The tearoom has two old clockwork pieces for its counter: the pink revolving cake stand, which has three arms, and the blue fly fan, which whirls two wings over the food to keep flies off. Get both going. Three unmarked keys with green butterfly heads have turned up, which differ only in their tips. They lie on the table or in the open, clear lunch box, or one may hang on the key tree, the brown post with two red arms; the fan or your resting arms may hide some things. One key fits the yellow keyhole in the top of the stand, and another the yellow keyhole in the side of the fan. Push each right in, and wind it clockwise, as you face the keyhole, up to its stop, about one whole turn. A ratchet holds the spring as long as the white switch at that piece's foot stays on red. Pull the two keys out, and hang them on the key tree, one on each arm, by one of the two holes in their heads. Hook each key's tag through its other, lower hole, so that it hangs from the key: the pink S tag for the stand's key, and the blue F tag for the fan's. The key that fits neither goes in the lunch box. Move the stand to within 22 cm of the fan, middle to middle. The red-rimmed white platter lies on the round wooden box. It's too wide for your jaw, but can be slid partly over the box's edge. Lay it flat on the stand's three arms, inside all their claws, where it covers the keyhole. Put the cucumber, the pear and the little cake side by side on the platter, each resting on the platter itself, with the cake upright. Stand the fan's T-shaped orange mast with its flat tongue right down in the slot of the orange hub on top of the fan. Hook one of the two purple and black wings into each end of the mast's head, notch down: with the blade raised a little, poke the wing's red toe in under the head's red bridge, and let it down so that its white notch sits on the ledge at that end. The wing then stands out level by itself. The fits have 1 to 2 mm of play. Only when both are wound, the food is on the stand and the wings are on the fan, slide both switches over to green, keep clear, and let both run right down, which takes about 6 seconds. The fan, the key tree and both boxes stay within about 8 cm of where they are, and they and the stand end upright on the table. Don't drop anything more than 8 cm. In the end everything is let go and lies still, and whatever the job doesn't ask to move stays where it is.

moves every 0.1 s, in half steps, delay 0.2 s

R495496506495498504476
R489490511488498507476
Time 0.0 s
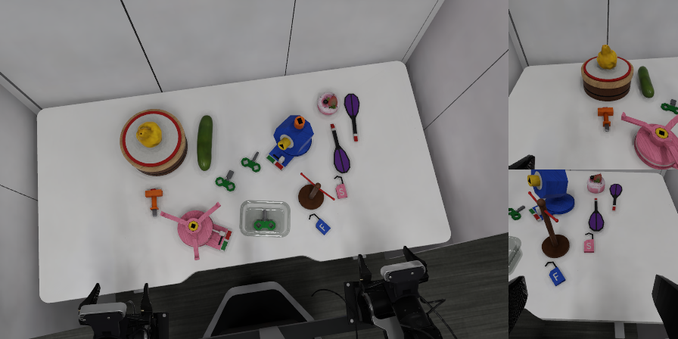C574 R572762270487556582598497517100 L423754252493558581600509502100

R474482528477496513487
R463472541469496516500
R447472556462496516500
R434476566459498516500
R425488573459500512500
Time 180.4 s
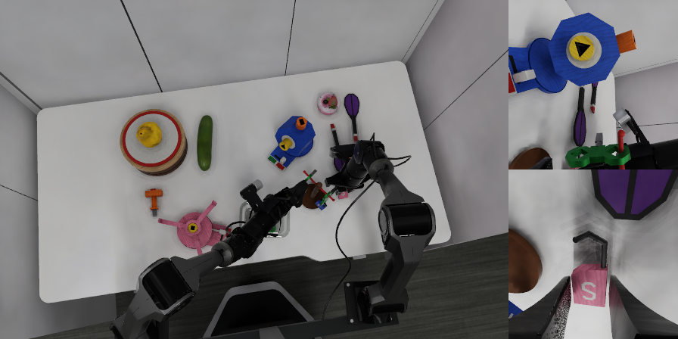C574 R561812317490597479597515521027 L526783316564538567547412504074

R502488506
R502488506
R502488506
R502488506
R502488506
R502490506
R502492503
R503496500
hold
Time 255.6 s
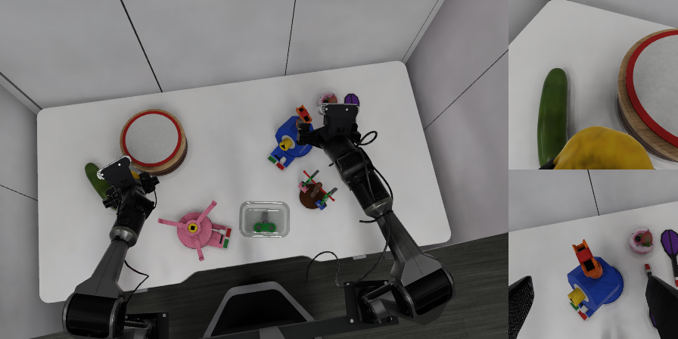C574 R535747346483570569598517507089 L413787317468586539586509551064

L514552502501506494490
L512550506498506494490
L509540505498506497490
L504538502
L498538501
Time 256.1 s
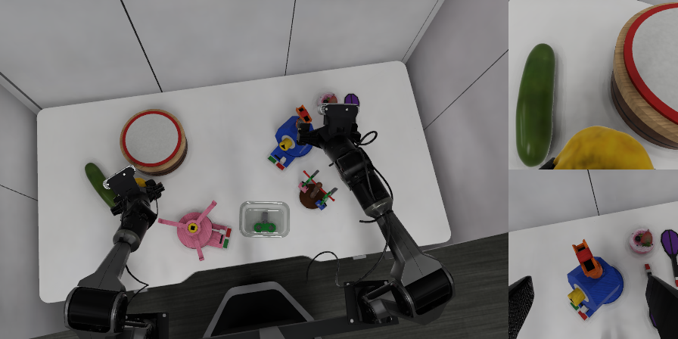C574 R535747346483570569598517507089 L417796317475587542587502549064

L497534500495502504490
L496532498495502504490
L496528498495502504490
L495528496
L495526496495502504490
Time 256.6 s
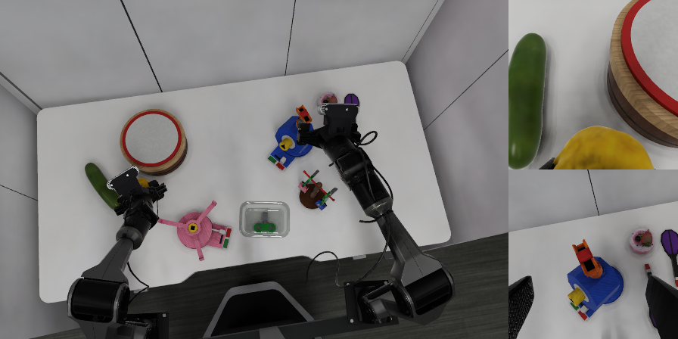C574 R535747346483570569598517507089 L417800317475587542587501549064

L496528495495502504490
L496528495
L496524495
L495518496
L495514496
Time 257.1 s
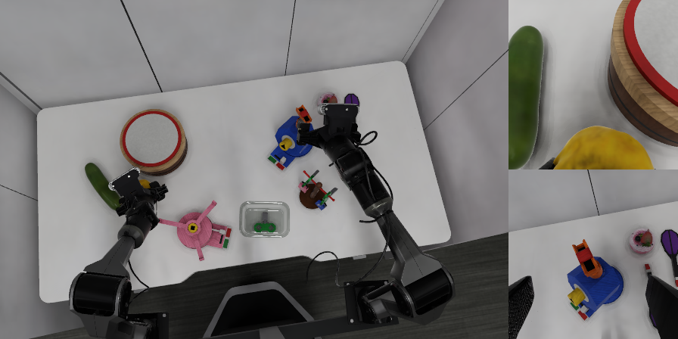C574 R535747346483570569598517507089 L417803317475587542587501549064

L495514496495502504490
L495512494495502504490
L495512494495502504490
L495512494495502504490
L495510496496502505490
L495510496496502505490
L495510496
L496508495
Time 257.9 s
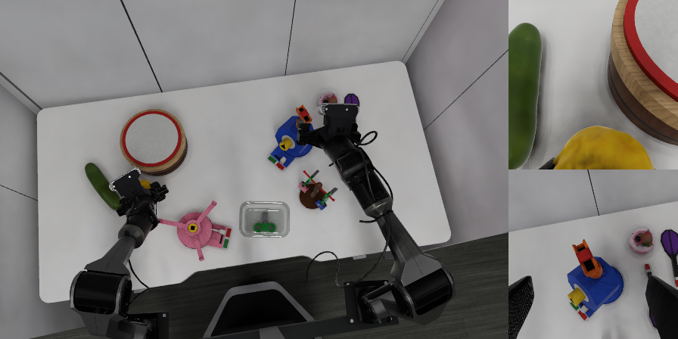C574 R535747346483570569598517507089 L417804317475587542588502548064

L496508495
L496508495
L498508497
L498508497
L498508497
L498508497
L496508495
L496508495
L498508497
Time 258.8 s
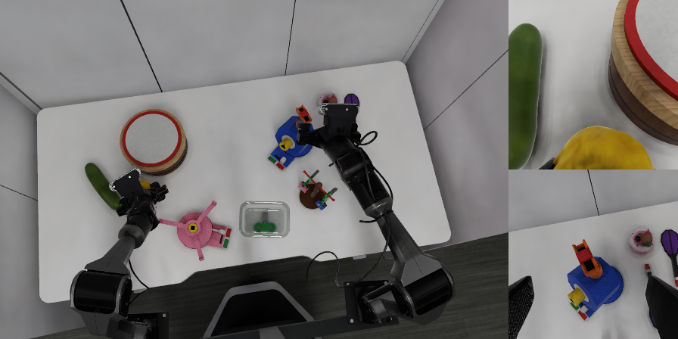C574 R535747346483570569598517507089 L417804317475587542588502548064

L498508497
L496506498
L496512498
L498516497
L498520497
L496520495
L496520495
L498518497
L498518497
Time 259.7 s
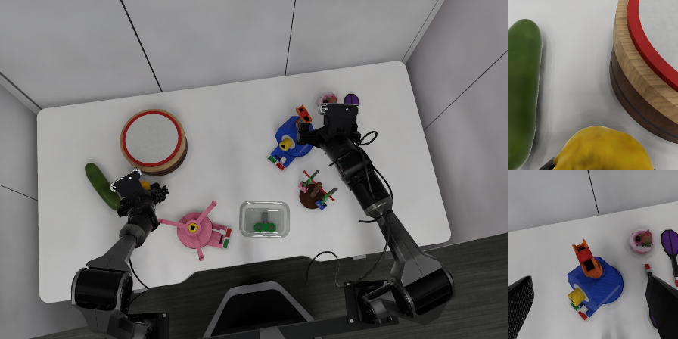C574 R535747346483570569598517507089 L417806317475587542588502548064

L496516495
L496516495
L498514497
L496514498
L496514498
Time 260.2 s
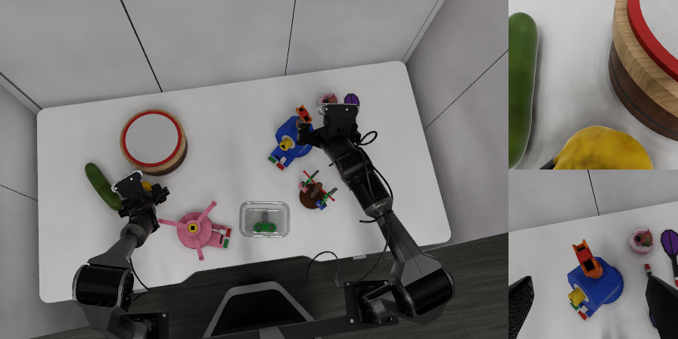C574 R535747346483570569598517507089 L417808317475587542588501548064

L496514498
L496514498
L496514495
L496514495
L496512495
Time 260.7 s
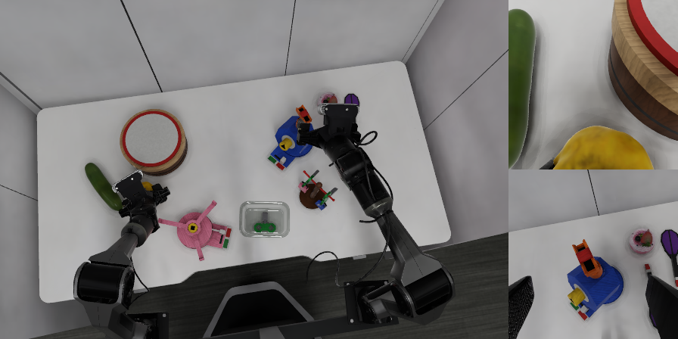C574 R535747346483570569598517507089 L417810317476587542588501548064

L495510496
L495508496
L495508496
L496508495
L496508495
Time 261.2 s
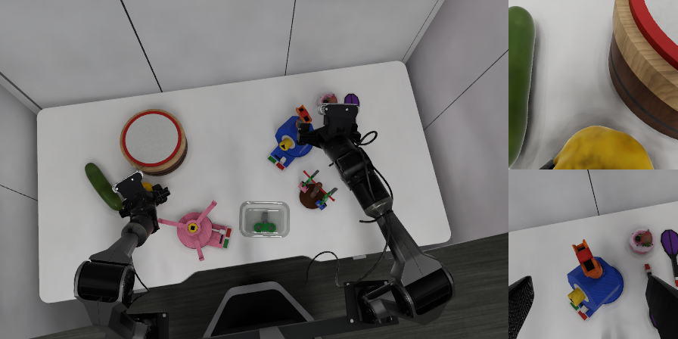C574 R535747346483570569598517507089 L417810317476587542588501548064

L496508495
L496508498
L496506498
L496506498
L496506498
L496506498
L496506498
L498506497
L496506498
L496506498
L496506498
L496506498496500505517
L496506498496500505517
L495506496498500504512
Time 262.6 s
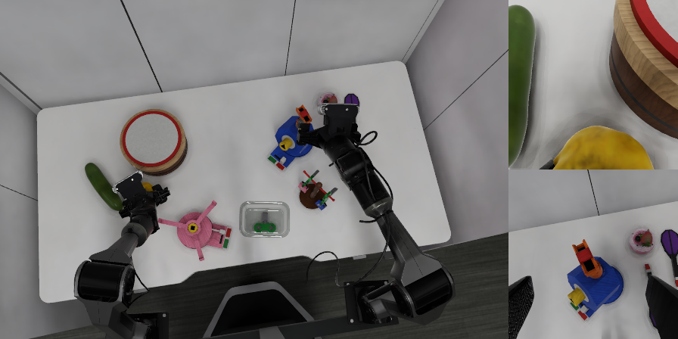C574 R535747346483570569598517507089 L417810317476587542588501548068

L493504498
L493506498
L493506498
L495506496
L498494491
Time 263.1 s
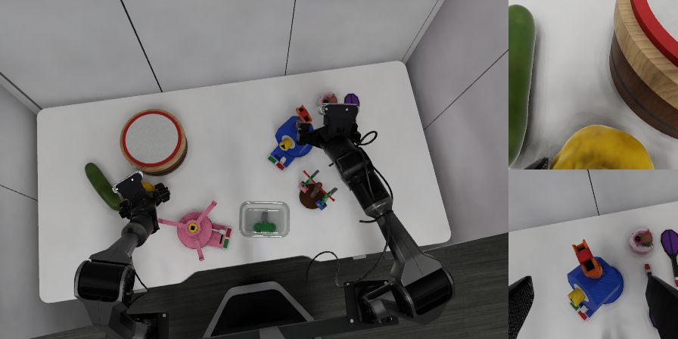C574 R535747346483570569598517507089 L417810317476587542588501548080

L500484487
L503468480496500505500
L505458476
L506454475
L506456472
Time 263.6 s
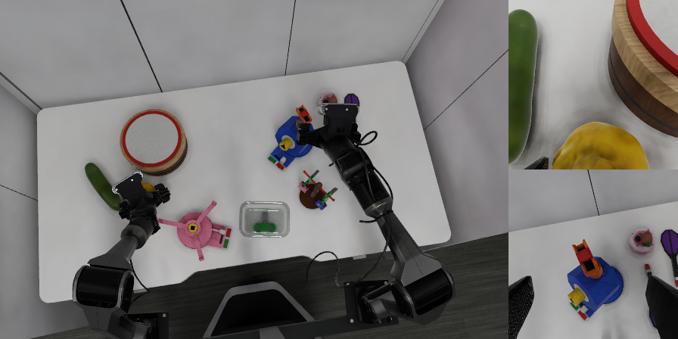C574 R535747346483570569598517507089 L418806315476587542588501548080

L505464476
L504474479
L501488484
L499496488
L497500492
